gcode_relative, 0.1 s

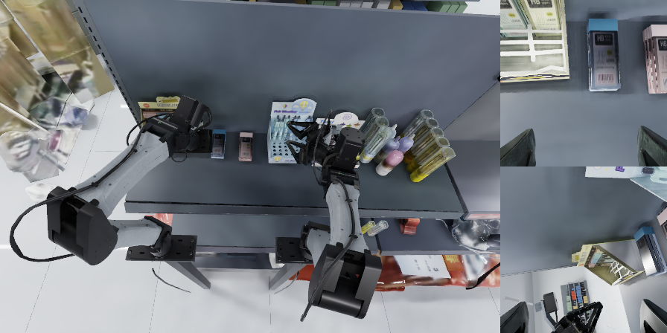R 287 -156 229, 71 68 -19, -16 -11 -98, 74. L 288 128 172, 53 -5 -84, -2 -100 5, 68. Camera -181 -26 844, 50 -1 -87, 2 -100 3

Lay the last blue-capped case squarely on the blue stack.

T1 G91 G1 X0.0 Y0.0 Z0.0 A0.0 B0.0 C0.0 S75.4
T2 G91 G1 X0.0 Y0.0 Z0.0 A0.0 B0.0 C0.0 S68.4
